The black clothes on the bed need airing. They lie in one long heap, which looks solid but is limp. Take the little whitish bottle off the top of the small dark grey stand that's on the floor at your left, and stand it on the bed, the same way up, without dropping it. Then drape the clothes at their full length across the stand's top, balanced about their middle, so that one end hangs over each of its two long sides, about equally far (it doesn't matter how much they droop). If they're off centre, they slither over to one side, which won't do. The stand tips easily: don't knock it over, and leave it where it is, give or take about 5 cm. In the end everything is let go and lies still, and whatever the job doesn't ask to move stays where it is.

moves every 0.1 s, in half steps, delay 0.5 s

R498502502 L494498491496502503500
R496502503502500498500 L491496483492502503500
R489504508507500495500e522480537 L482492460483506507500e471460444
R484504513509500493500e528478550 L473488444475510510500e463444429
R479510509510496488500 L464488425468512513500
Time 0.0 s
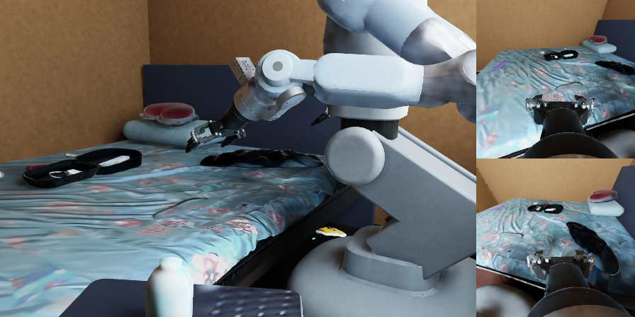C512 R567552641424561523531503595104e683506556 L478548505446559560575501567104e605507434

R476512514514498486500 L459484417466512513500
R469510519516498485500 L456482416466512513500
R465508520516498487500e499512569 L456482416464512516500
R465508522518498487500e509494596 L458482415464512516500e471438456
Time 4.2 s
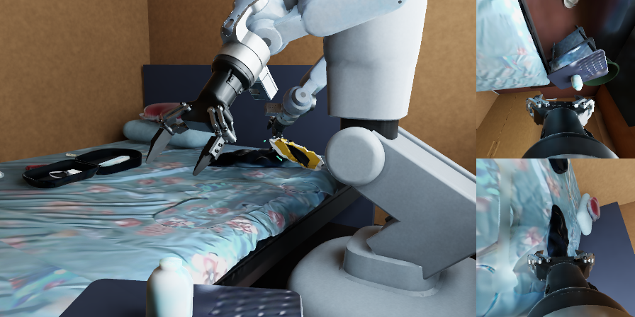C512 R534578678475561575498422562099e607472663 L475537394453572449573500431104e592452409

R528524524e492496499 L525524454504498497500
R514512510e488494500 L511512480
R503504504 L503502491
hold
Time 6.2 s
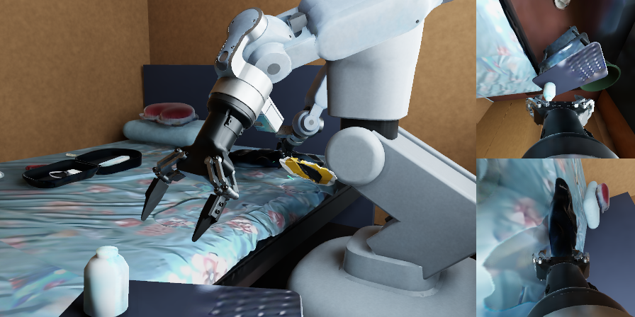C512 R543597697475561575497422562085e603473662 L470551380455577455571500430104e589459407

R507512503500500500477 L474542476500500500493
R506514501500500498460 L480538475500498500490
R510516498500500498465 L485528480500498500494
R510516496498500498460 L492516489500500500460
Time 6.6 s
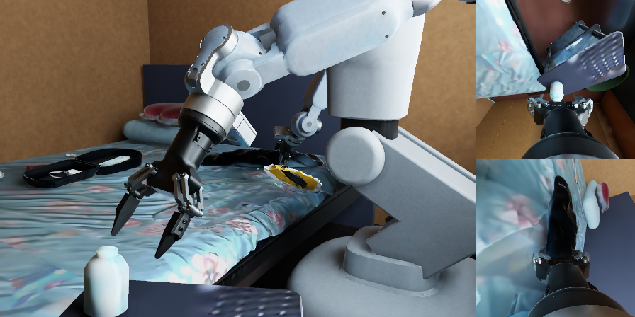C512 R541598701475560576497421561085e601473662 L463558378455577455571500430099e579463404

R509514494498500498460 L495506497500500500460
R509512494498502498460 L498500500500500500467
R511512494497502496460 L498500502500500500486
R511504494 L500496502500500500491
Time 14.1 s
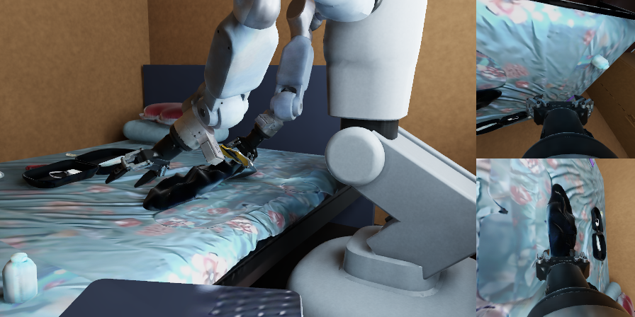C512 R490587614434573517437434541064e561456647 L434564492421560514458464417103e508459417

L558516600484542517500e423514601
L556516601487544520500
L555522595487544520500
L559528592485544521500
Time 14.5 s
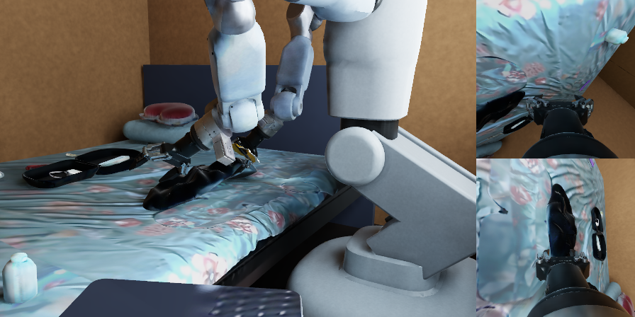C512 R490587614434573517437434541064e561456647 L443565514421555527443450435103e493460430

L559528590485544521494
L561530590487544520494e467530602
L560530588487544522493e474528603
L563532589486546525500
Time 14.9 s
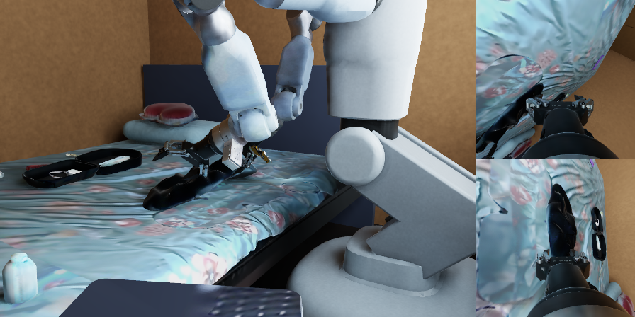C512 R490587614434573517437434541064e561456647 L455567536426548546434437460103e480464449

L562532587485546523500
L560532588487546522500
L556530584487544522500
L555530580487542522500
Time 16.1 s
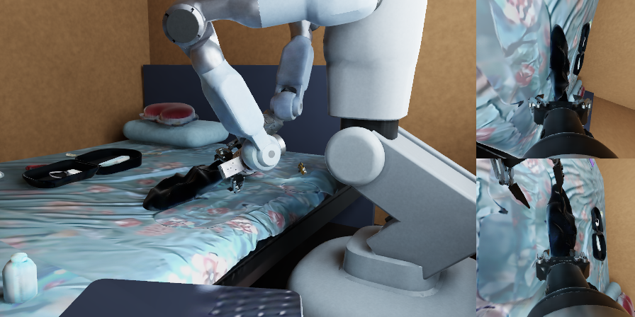C512 R490587614434573517437434541064e561456647 L487582582464541584460412526095e472474497

L498498502
hold
hold
L498502514
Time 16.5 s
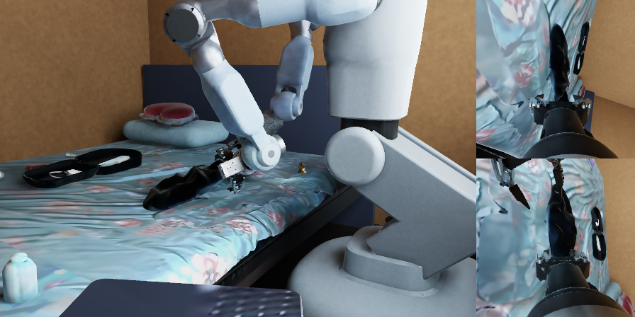C512 R490587614434573517437434541064e561456647 L487582582463541584460412526095e472474499

L498508529
L499518561
L503528583
L496526590e519520568
L488528581e520518564
L483530570
L477530562
L479526548
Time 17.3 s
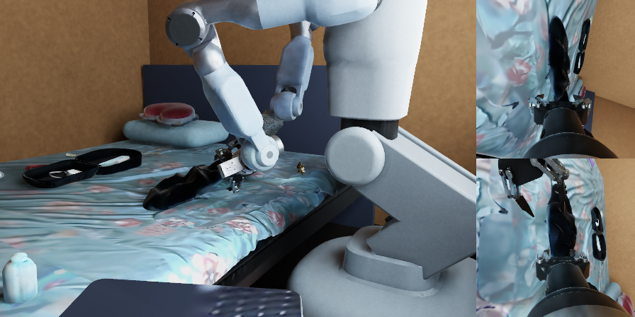C512 R490587614434573517437434541064e561456647 L486585592463541584460412526095e473476505

L482520537
L491512518500500500460
R501500494 L495506507500500500460
R499500492 L498506500500500498460
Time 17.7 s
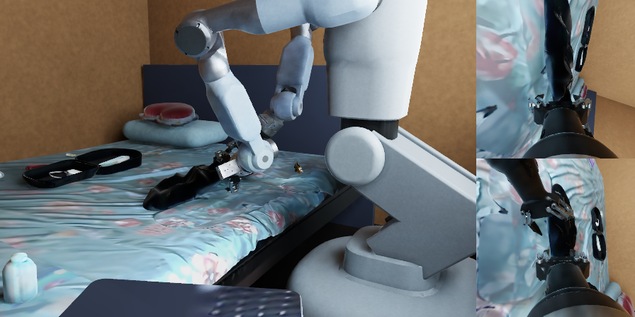C512 R490587614434573517437434541064e561456647 L484590607464541584460412526095e477480515

R497496492 L500508500498500498460
R497496492 L502506498498500498460
R497496492 L502506498498500498460
R497498492 L502506498
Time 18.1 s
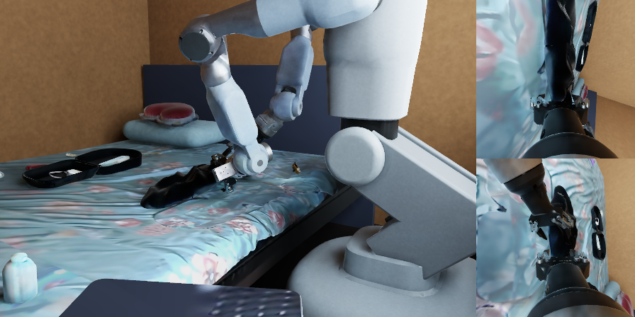C512 R490588615435574518437434541064e561456647 L481592612463540584461411525075e478482518

R497498492 L502506498
R497496492 L502506498
R495496495 L502506500
R495496495 L502506500
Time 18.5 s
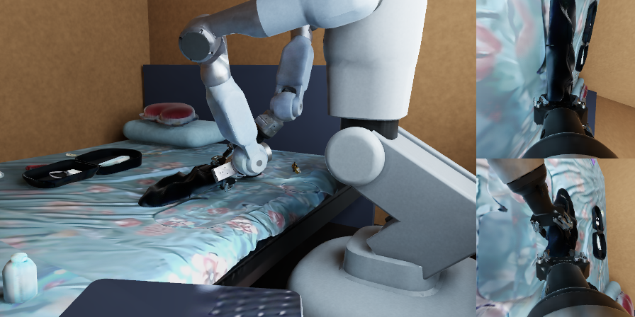C512 R490588615435574518437434541063e561456647 L481592612464540584460412525075e478482518

R495496495 L502506500
R495496495 L502506500
R497496494 L502506500
R497498494 L502506500
R495498495 L502506500
R495496497 L502506500
R495496497 L502504500
R495496497 L502504500
R495496497498498500516 L502504500
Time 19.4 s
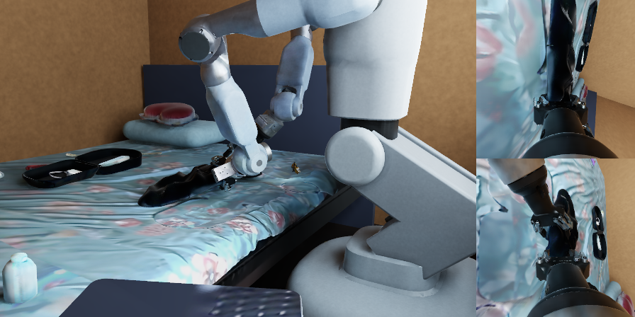C512 R490588615435574518437434541062e561456647 L481592612463540584460412525075e478482518

R495496497498498500516 L502504500
R495498497500500500514 L502504500
R502502500500502500505
R504504499
R504504499 L503500504
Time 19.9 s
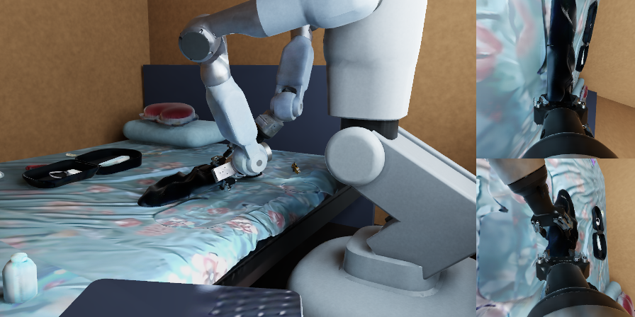C512 R490588615435574517436434541063e561456647 L481592612463540584460412525075e478482518

R502504500
R502502500500500498514
R502502500500500498514
R512492496500500500512 L499496504
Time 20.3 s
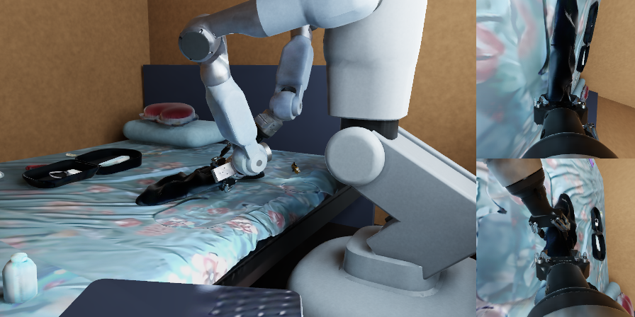C512 R489587614434573517437434541076e561455647 L481593611464541584460412526075e478482518

R521486493500500500506 L497494505
R549468488500500498505e506462501 L496496503502500502460
R561448503e513444504 L495500497500500502460
R580444506504500497505 L497504494498500500460
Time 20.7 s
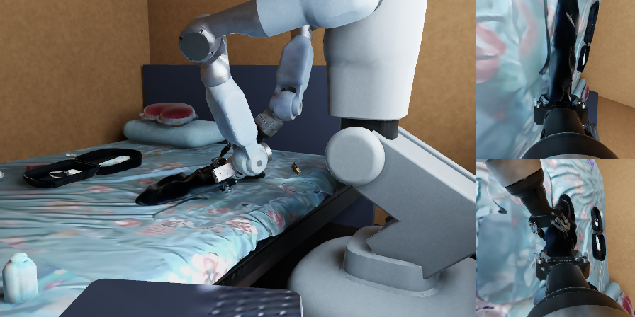C512 R489587614434573517437434541086e561455647 L482593611464542584460412526075e478482518

R591446514 L499504494498500500460
R599450525504502497506 L499502496500500500460
R599454527
R595458528502502500505e549448513
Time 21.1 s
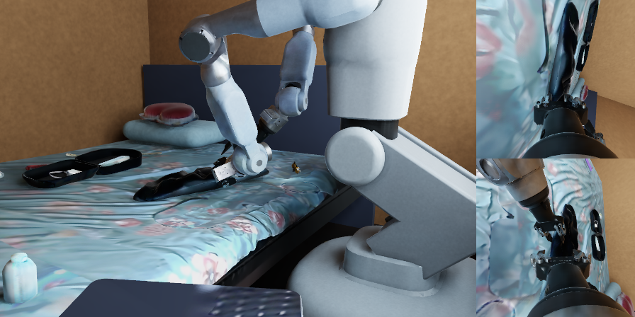C512 R496580610434573516437434541093e564450648 L481592612464540584460412525042e478482518

R589460528e544448507
R565472524
R544484521
R519492517
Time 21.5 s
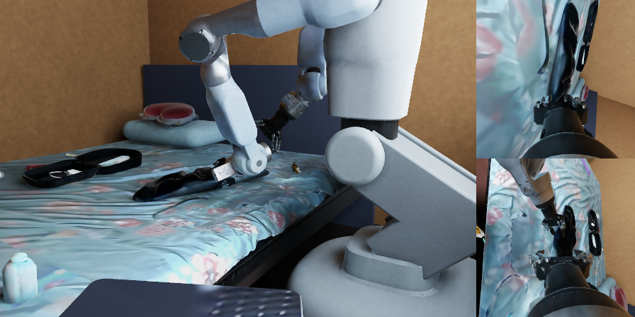C512 R514570612434574516436435541099e572440652 L481592612464540584460412525042e478482518

R509498517
R500500514
R502502514
R502502514
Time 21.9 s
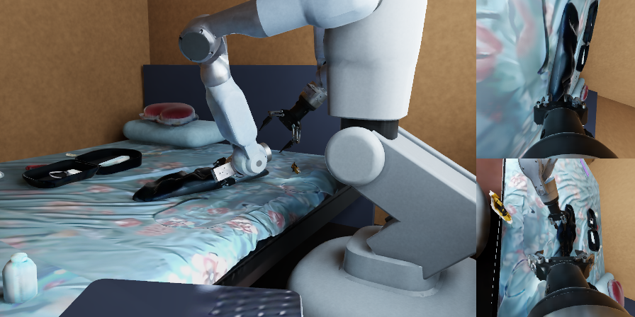C512 R527563614434573515437435541102e579433653 L481592612464540584460412525042e478482518

R502502514
R502502512
R502500510
R501500506
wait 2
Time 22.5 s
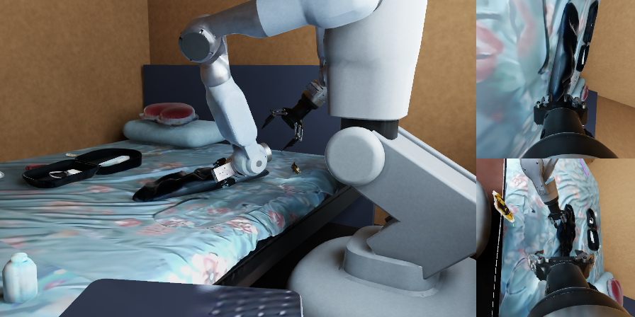C512 R528563614434574516437434541102e580432653 L481592612464540584460412525042e478482518

hold
hold
R496504499502502500500 L500500500500500500519
R491510497 L500500500500500500519
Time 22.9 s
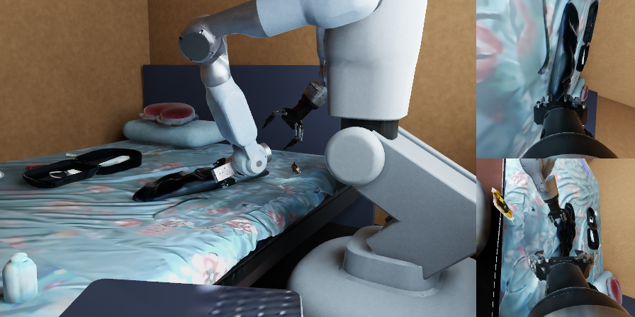C512 R528563616434574517437434541102e580433654 L481592612464540584460412525042e478482518

R480522487502506502500 L500498500500500500533
R471532484503512506500e442566489 L500498500500500500522
R465542473503514506495e426584481 L500498500500500500524
R463548473505514505495 L500498500500500500514
R459548472505514505493 L506496487500500500510
R459550474505516505495 L512496474
R458548474505516507494e440584455 L521498452
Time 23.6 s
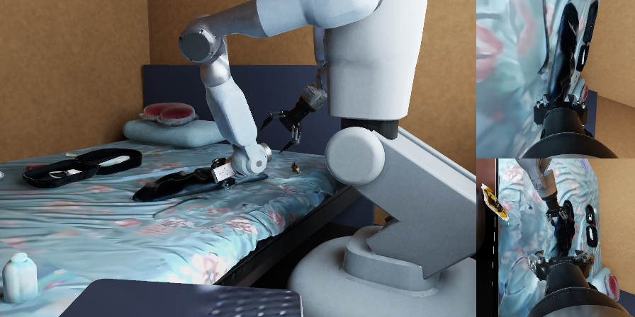C512 R524566615434572523441432543102e575440653 L481592612464540584460412525073e478482517

R458550474505516507500e441578448 L527498437
R456548475505516507494 L522490424
R458548476505518507495 L518478418
R462544478503516508494 L509464416
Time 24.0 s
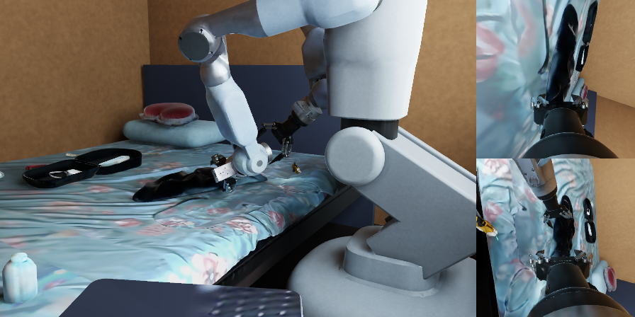C512 R517575612435568534449428547095e563458648 L482592609464540584460412525087e477482516

R464540479503512506500 L507460416e482456464
R476528488503510504500 L504468437e488464476
R482516489503506504500e451494445 L505478457
R487502494 L503488481
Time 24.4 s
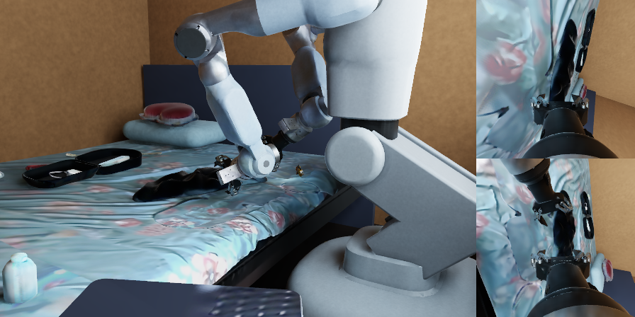C512 R509585608437563545459423549088e554473639 L486589596464540584461411525088e475480510

R494500499e500502500 L501498492
Re510506511
Re510508511
Re510508511
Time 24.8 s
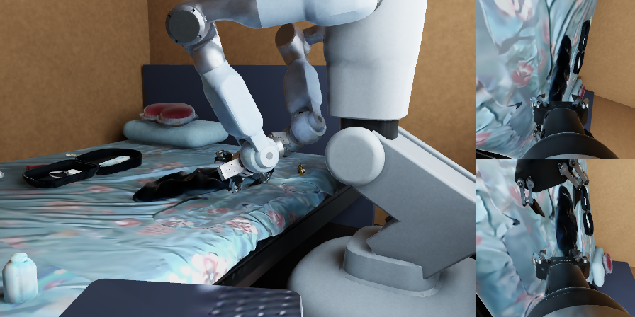C512 R504591604439561551465422551085e548480631 L487582583464540584460412525088e472474504

Re510508511
Re512508512
Re512508512
Re512508512
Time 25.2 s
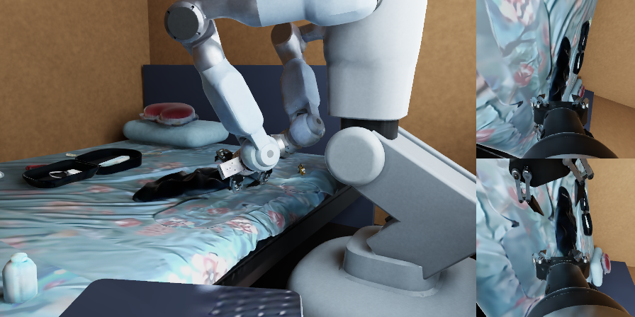C512 R503591604438560551465421550085e545478628 L487582582464540584460412525088e472473503

R494500513500498500500
R486500528500496500500
R474502553500494500500e539490553
R468506566500494500500e548490561
R482506553
R481512533
R477526532
R476528538e523518517
R479526536e525520520
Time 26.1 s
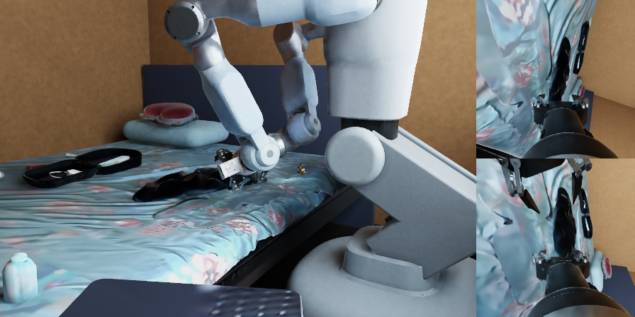C512 R499592613436560548463421549085e548476632 L487582582464540584460412525088e472473503

R483518531
R482508525
R490506516500500500477
R498508510500500500477
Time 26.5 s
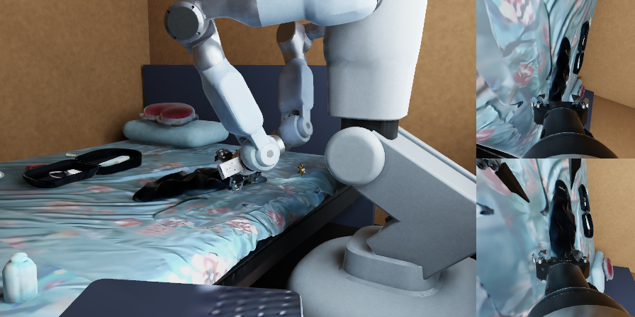C512 R494595619435560547462421548085e552476636 L487582582464540584460412525088e472473503

R503510506500500498460e511512508
R505514503500500498466e513514508
R507514503500502498460
R509512503500502498460
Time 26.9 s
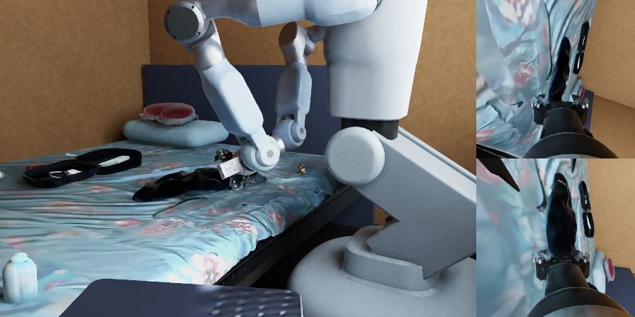C512 R491597623435560548463421548080e554478638 L487582582464540584460412525088e472473503

R509512503497500496460
R509512503497500496460
R510502502
R510494502
